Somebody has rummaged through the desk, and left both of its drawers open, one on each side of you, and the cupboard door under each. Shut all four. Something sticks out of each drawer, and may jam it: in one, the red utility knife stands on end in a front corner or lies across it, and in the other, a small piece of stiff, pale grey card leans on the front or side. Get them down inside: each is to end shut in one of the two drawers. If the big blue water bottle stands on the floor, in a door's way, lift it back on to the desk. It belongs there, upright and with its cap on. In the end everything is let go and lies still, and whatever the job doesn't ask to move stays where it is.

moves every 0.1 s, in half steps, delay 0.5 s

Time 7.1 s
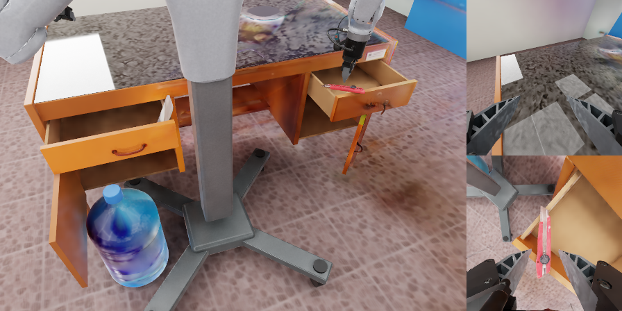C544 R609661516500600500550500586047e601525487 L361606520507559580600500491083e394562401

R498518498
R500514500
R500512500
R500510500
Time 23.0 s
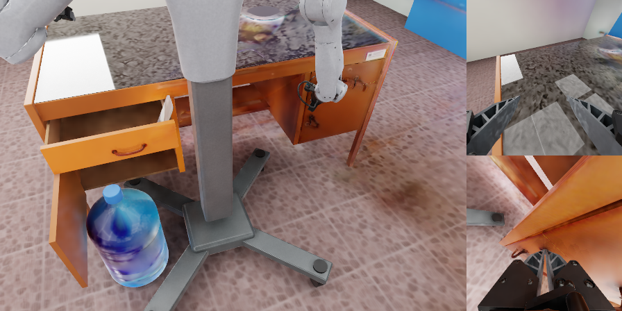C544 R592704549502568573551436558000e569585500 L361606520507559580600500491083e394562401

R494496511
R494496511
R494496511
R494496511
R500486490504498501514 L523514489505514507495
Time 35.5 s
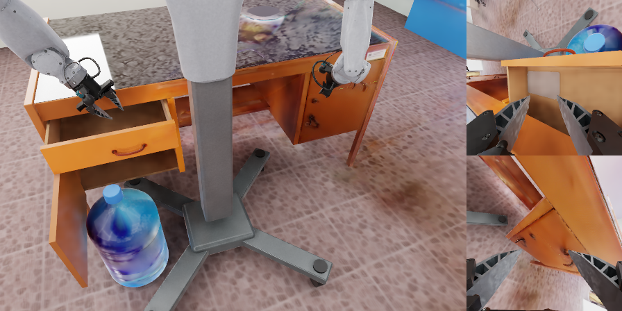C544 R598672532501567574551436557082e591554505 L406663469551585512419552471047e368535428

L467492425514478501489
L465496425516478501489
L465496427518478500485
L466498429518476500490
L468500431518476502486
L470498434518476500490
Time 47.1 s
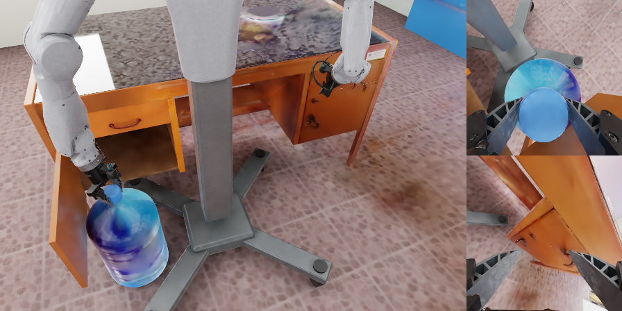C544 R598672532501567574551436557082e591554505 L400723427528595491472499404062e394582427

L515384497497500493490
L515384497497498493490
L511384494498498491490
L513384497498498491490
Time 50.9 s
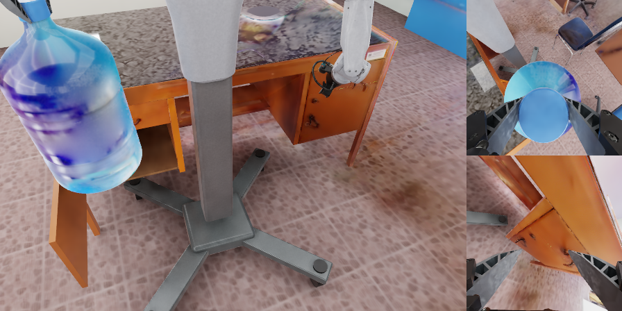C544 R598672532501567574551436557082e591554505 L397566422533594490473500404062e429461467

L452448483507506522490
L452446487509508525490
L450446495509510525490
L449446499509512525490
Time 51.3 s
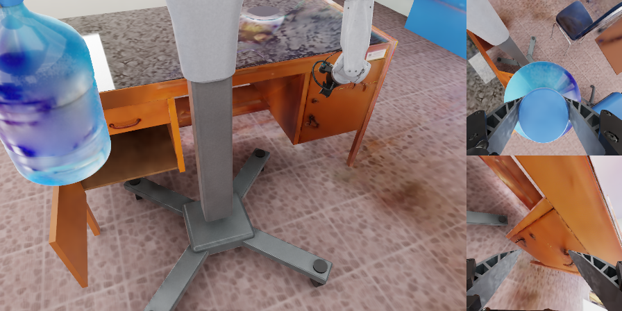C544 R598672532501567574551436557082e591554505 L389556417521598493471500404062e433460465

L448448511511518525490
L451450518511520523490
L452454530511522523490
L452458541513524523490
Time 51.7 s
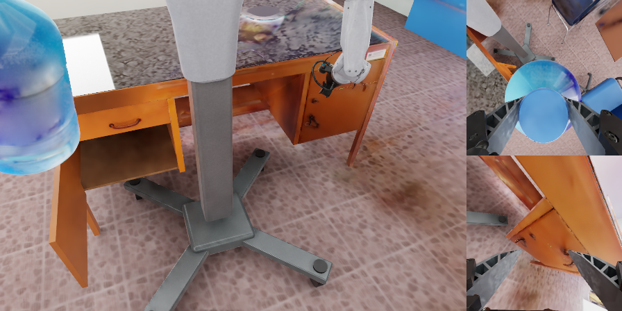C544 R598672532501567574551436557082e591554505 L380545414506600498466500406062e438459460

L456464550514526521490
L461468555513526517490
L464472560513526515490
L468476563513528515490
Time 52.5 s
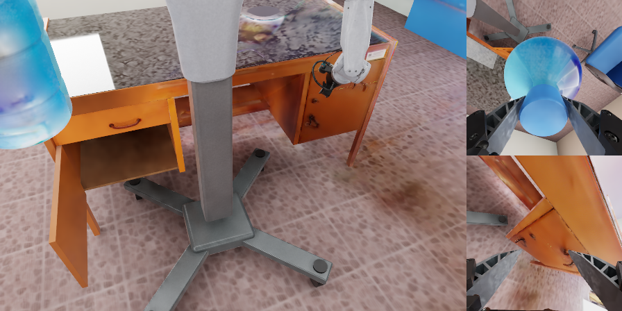C544 R598672532501567574551436557082e591554505 L363530428481597516437500422062e446459452

L483486570510524508490
L484488570509522506490
L486490571509522506490e494500480
L490492572509522504490e495500478
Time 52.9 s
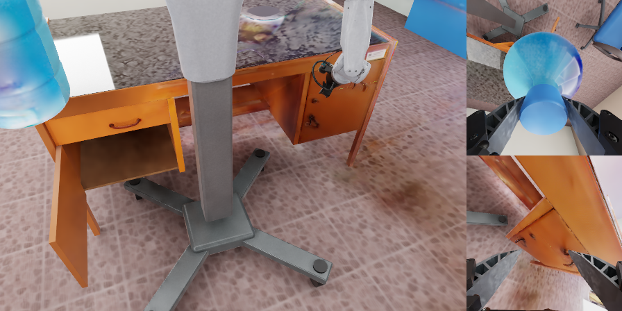C544 R598672532501567574551436557082e591554505 L358527441477594527424500436061e447459449

L494490574509520504490
L494490574507520504490
L497494571503518503490
L499496571503518503490e489500494
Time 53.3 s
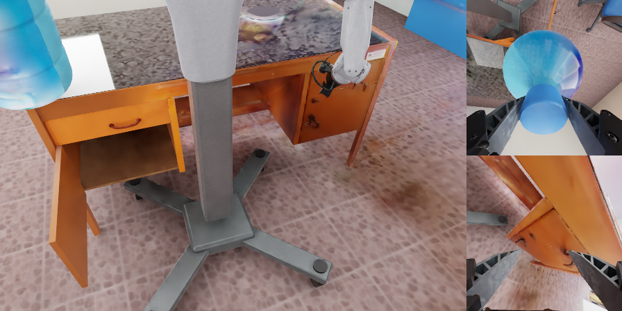C544 R598672532501567574551436557082e591554505 L355526455479591535414500449061e446459447

L501496572503516503490e490500492
L504494573504516501490
L506496573502516500490
L506500573500514500490
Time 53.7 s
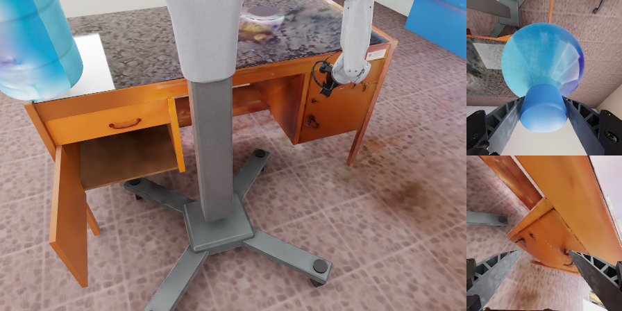C544 R598672532501567574551436557082e591554505 L355525469483590541408501461061e444458446

L511502572500512500490
L511502570498512502490e491500512
L511502570496512501490e491500512
L513502572498512500490
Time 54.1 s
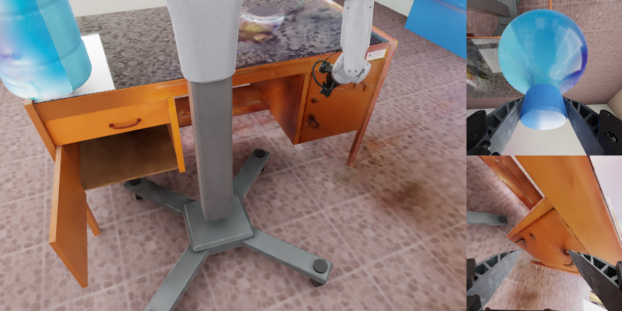C544 R598672532501567574551436557082e591554505 L356526483488589543404500471060e442458448

L515504571498510500490
L515504571498510502490
L515502571496510501490
L514502567496510501490
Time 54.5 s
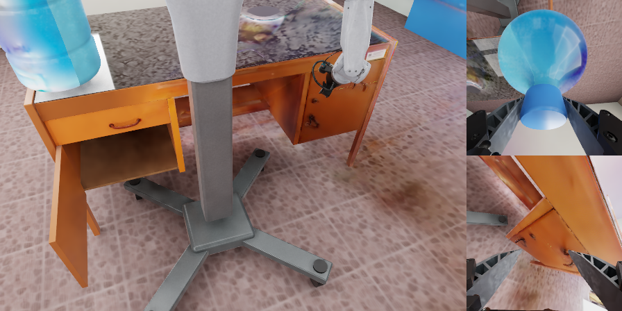C544 R598672532501567574551436557082e591554505 L358527497491591541402500479060e440458452

L509498543500508500490e488500508
L506498536500506500490e487500501
L506498538500506500490
L507498541500506500490
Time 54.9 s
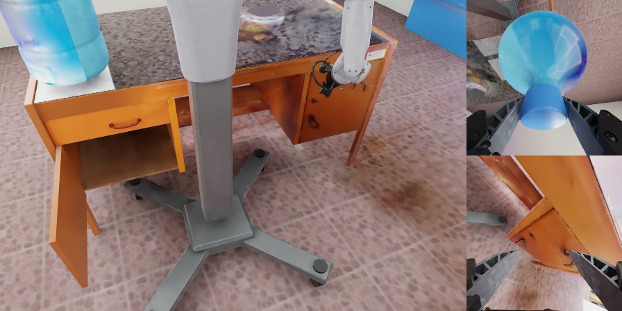C544 R598672532501567574551436557082e591554505 L362529511495592538401500485060e439459458

L506498530
L505496526500504500490
L503496521
L503496521
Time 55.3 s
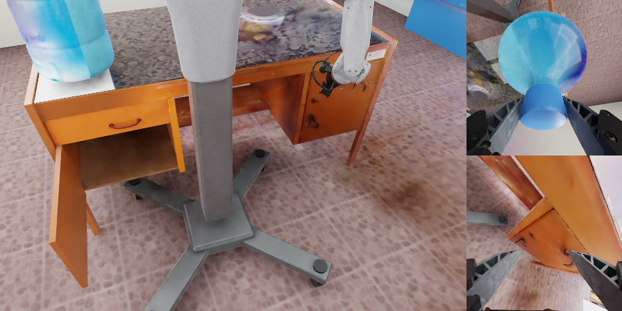C544 R598672532501567574551436557082e591554505 L364530519497593536400500490060e437459461

L502496517502502500490
L502494517e493498494
L502494517502502500490e492498492
L502494517
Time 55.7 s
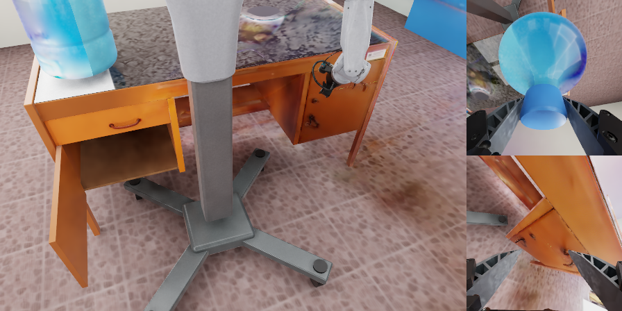C544 R598672532501567574551436557082e591554505 L365530523498594534400500492060e436460464

L501492513502502500490
L500494508
L499494506
L499494504
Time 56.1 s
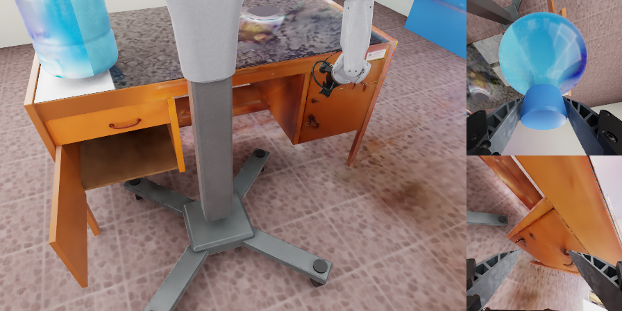C544 R598672532501567574551436557082e591554505 L366531526498594534400501493060e435460465

L499494504
L501494504
L501494504
L500496502
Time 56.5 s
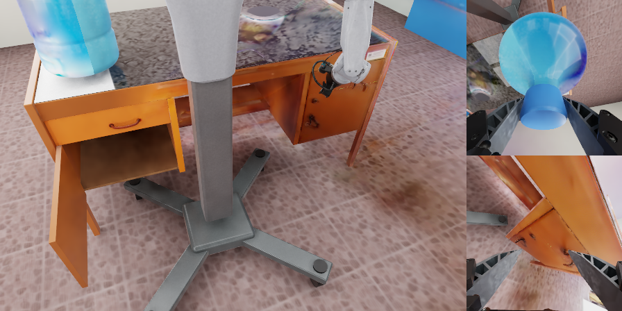C544 R598672532501567574551436557082e591554505 L366531527498594533400500494060e434460465

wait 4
L500510502504500501490
L500518502506500501490
L502520498504500501490
L502516498
L502514498502500498490
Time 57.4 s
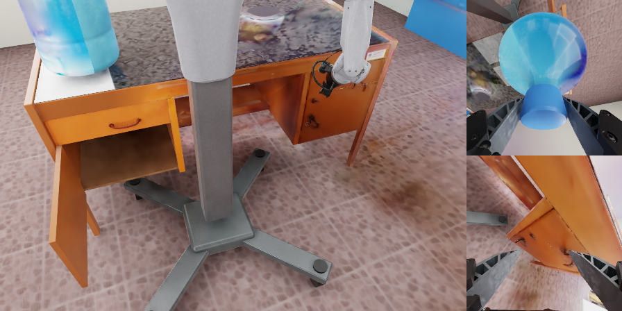C544 R598672532501567574551436557082e591554505 L366530528498594534400500494060e434460465

L500512500
L500512498
L500512500
L500514500
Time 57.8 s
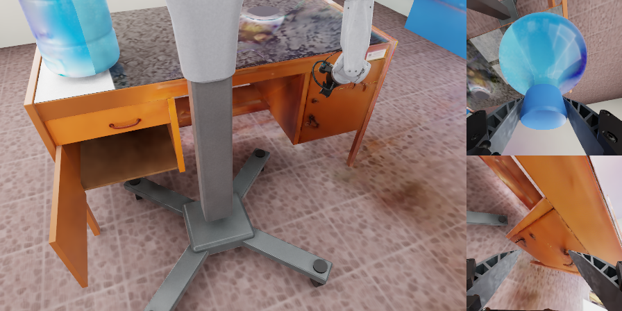C544 R598672532501567574551436557082e591554505 L365533528498593537400500494060e434460464

L500512500
L502508498
L502504498
hold
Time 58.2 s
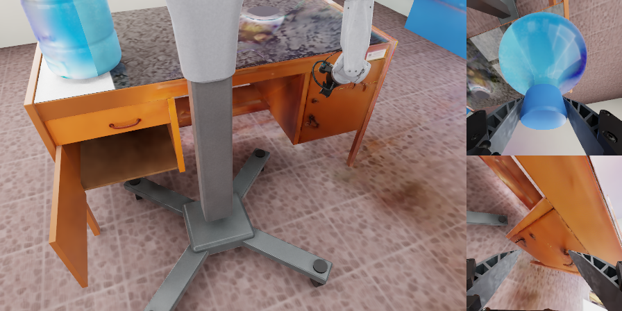C544 R598672532501567574551436557082e591554505 L366535528498592539400500494060e434460464

hold
hold
L500502500500500500524
L500502500500500500524
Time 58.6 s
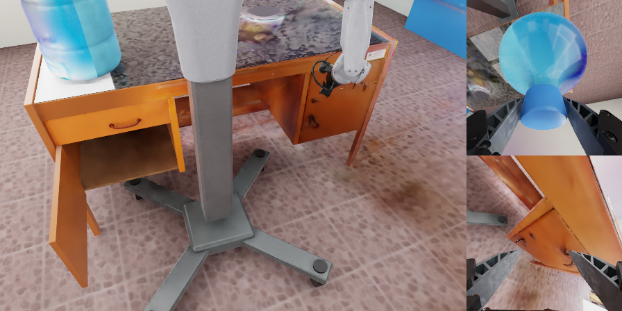C544 R598672532501567574551436557082e591554505 L366536528498592539400500494060e434460464

L500502500500500500519
hold
hold
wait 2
L503498470
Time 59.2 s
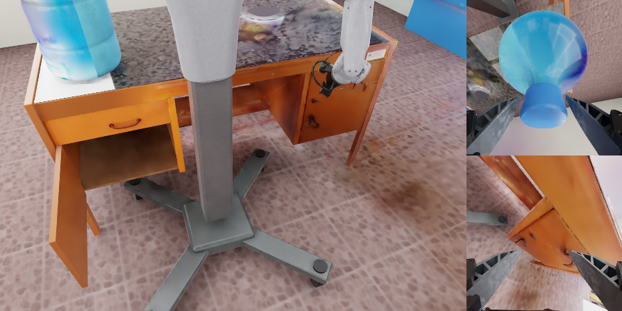C544 R598672532501567574551436557082e591554505 L365536528498592539400500494082e434460464

L503492439
L503486429
L503492431
L501500431498500500500
L498518434495502497500
L495534439491504496500
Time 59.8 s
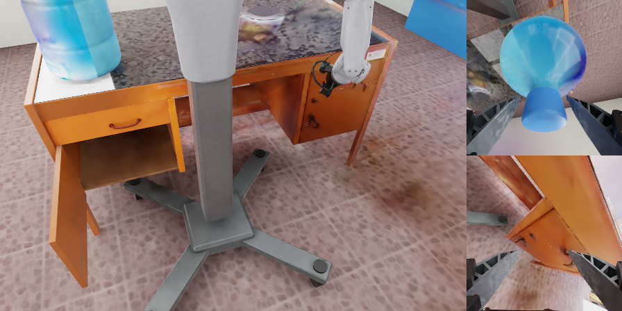C544 R598672532501567574551436557082e591554505 L366536522498592538400500495082e435459461

L494542441491504494500
L494544445491504494500e476500480
L494546445491502496500
L495546450490502498500
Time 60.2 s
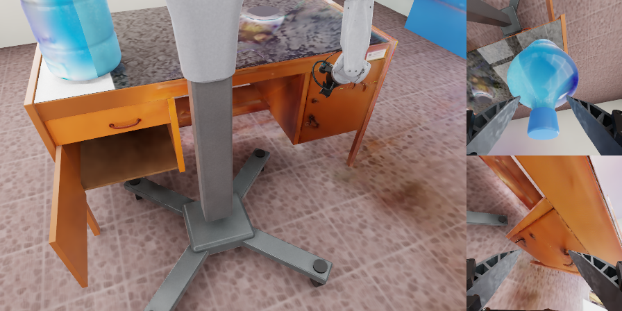C544 R598672532501567574551436557082e591554505 L366536508498593537400500496082e437458454

L493550449490504498487
L492554451490504498487
L494554452491502496492
L494556454492500498479
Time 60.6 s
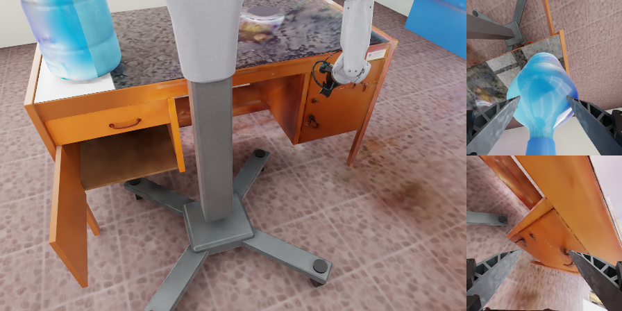C544 R598672532501567574551436557082e591554505 L364546497502596529400502499082e433458451

L494560454492500498480
L495560456492502498490
L495560460494502499479
L496564460496500499480
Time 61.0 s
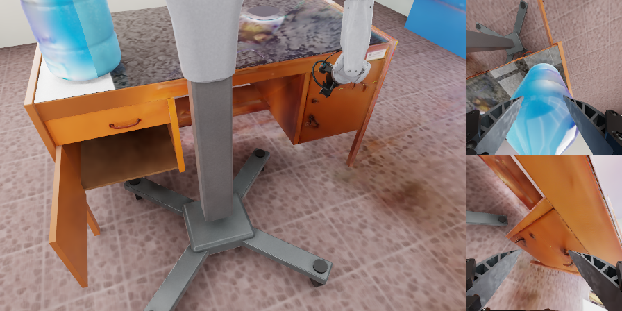C544 R598672532501567574551436557082e591554505 L363556487503597523400503502069e428459450

L496564460496500499489
L498564463497500497479
L497566467498498498480
L497566467498498500490
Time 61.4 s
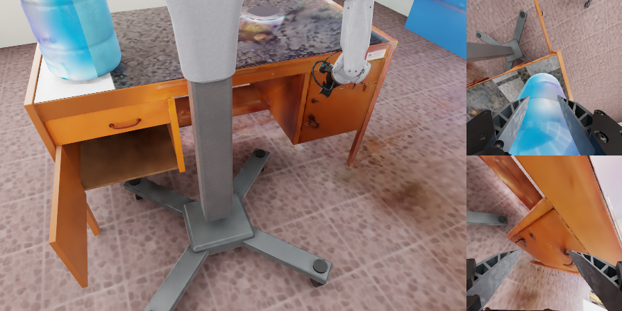C544 R598672532501567574551436557082e591554505 L361567478503598518400502504041e422460450

L498566465496500499488
L498568465497500497489
L497568467
L497566467
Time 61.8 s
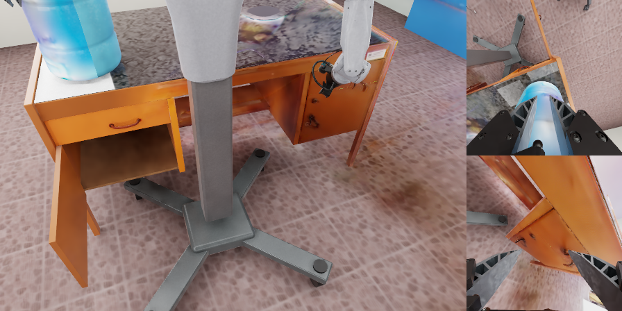C544 R598672532501567574551436557082e591554505 L359580471502599517400502504012e413462450

L495566466
L496566464498498500500
L496566464
L498566465496500499500
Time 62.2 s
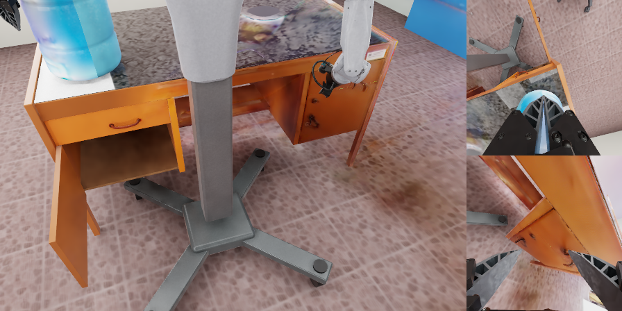C544 R598672532501567574551436557082e591554505 L358594465502599516400502504000e403467450

L495566466e451544508
L495566466e452548506
L496568462496500499500
L496566462
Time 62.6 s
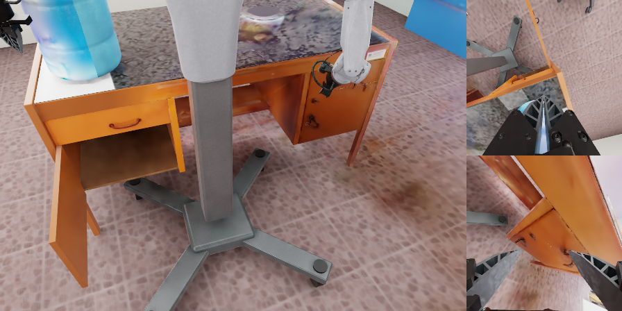C544 R598672532501567574551436557082e591554505 L356607459501599515400501504000e392474449

L496566464498500502500
L494566464
L498566465
L495566466500500502500
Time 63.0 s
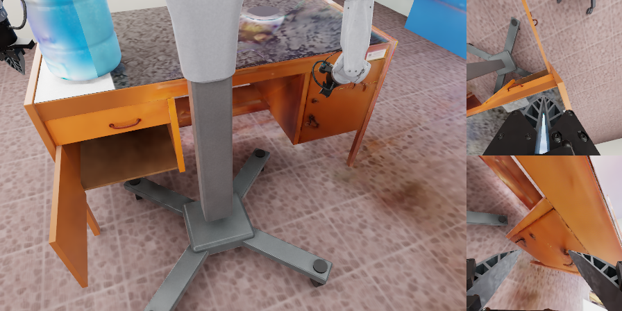C544 R598672532501567574551436557082e591554505 L354620452501599514400500504000e383483449

L495566466
L497566467
L493566466498500502500
L493566466e482564482
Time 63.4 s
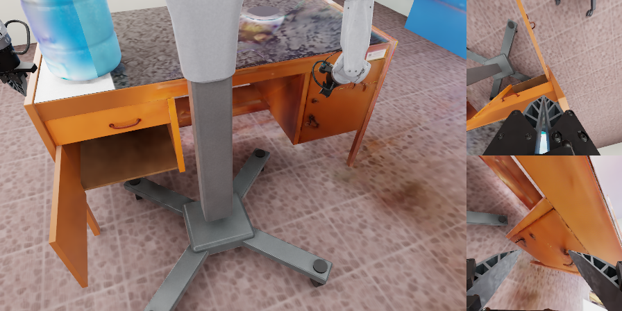C544 R598672532501567574551436557082e591554505 L353633446500599513400499504000e375494445

L495564466498500502500e486562480
L494566462497500503500
L494566464499498504500
L496564464499500504500
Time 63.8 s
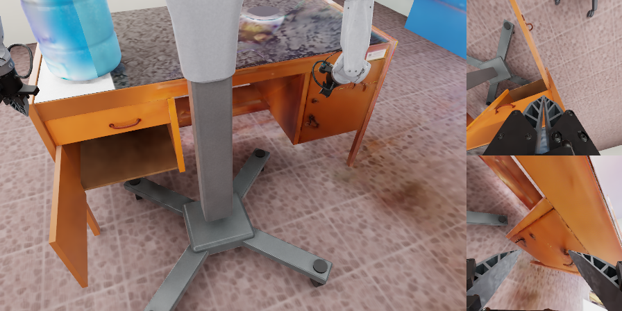C544 R598672532501567574551436557082e591554505 L351647440498599513400497505000e370506441

L493564466497500505500
L493566466
L493566466497500503500
L494566464497500503500
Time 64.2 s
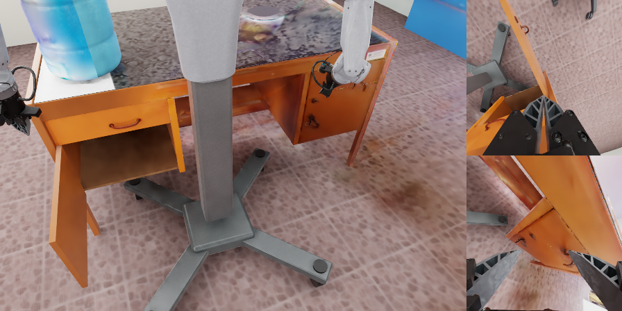C544 R598672532501567574551436557082e591554505 L349660433495599512400495505000e368519435

L496566472497500503500
L497568477
L499570485500498502500
L500566490
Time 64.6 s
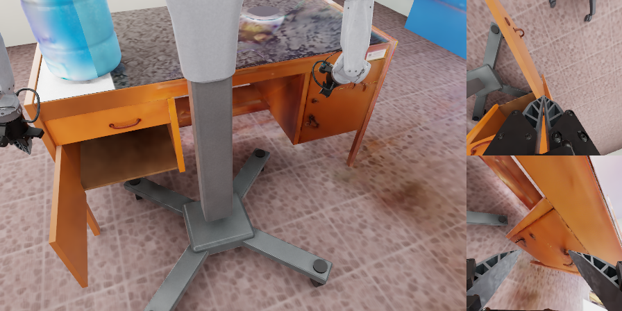C544 R598672532501567574551436557082e591554505 L347673426492599510401492506000e369532428

L503544497
L502536500
L500536500
L504536501498500500500
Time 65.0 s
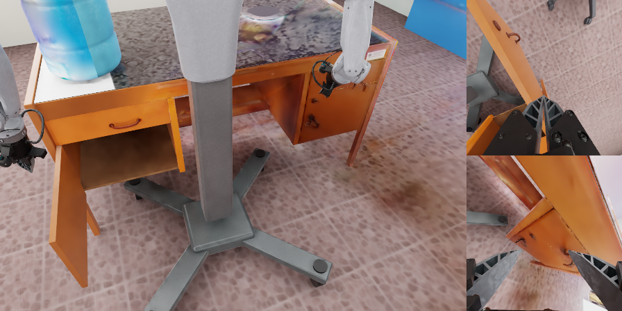C544 R598672532501567574551436557082e591554505 L346686421490599508401489506000e372545422

L502528498
L504520501
L504516499
L504516499
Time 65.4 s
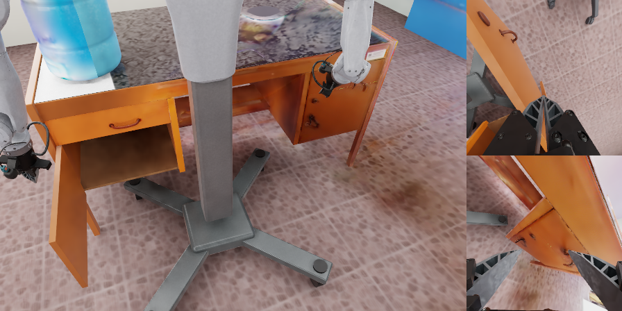C544 R598672532501567574551436557082e591554505 L346695420489599508401489506000e376555420

L504514499
L504514499
L502512498
L504512499
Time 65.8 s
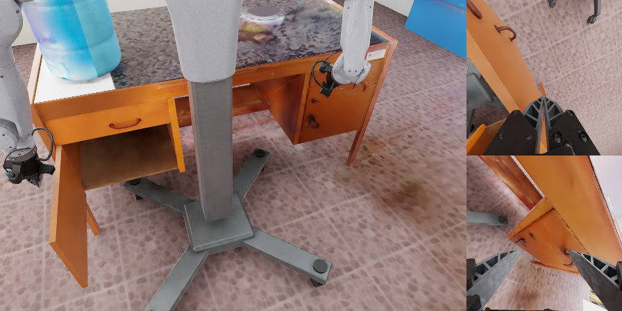C544 R598672532501567574551436557082e591554505 L346699421489599508401489506000e379561420

L504510499
L504506499
hold
hold
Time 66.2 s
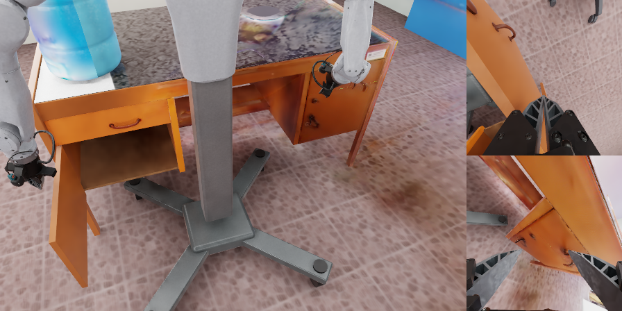C544 R598672532501567574551436557082e591554505 L347702420489599507401489506000e381564421

hold
hold
hold
L521500507
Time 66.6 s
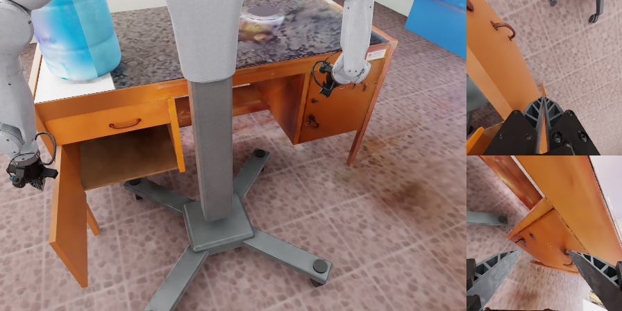C544 R598672532501567574551436557082e591554505 L347703420489599507401489506000e381565421

L540500515
L552500516504500501500
L550500513505500503500
L556500514513500505500
L563500520521500507500
L565502521523500509500
L566502527523500509500
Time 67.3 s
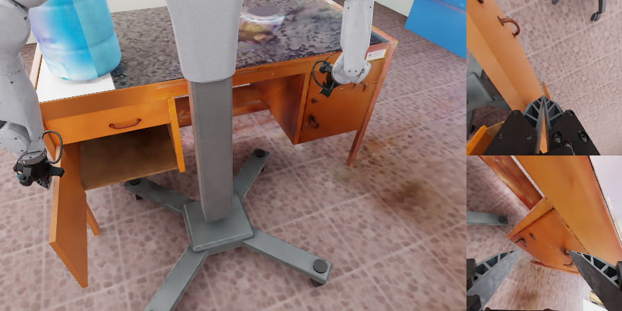C544 R598672532501567574551436557082e591554505 L353703424488599509401487506000e381564420

L564502533523498509500
L561502538523498509500
L556502541523500509500
L551502546521500507500
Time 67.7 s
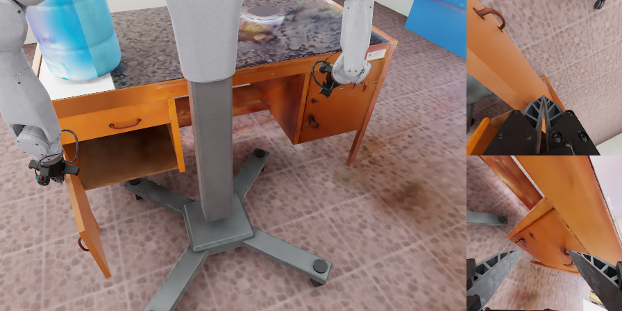C544 R598672532501567574551436557082e591554505 L363703429481595523402479504000e382564417

L546502549523498509500
L537500555524498511500
L534502559525500510500
L529502562526500512500
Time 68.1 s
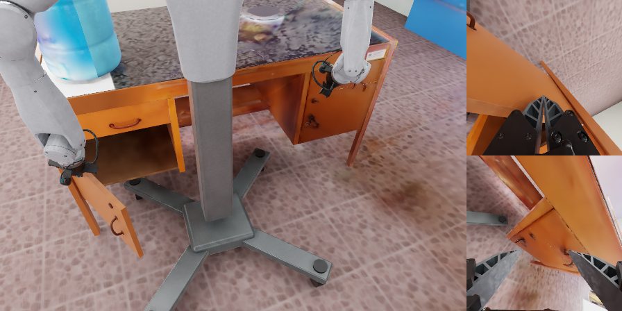C544 R598672532501567574551436557082e591554505 L374702438473588539404471500000e387568415

L523502564526498512500
L518502565524498511500
L510500568524500511500
L507500569526498512500
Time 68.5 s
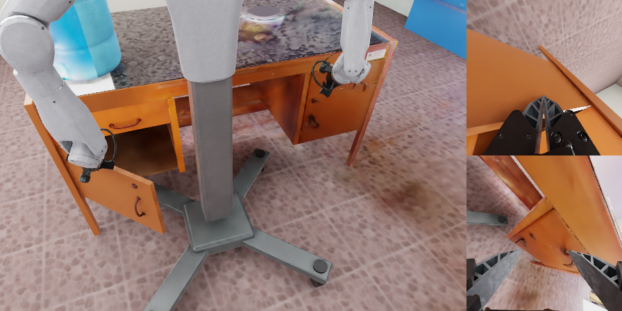C544 R598672532501567574551436557082e591554505 L382702449467578554407465494000e394575415

L502500539515498507500
L499502534511498506500
L492500537513500507500
L497500542511500505500
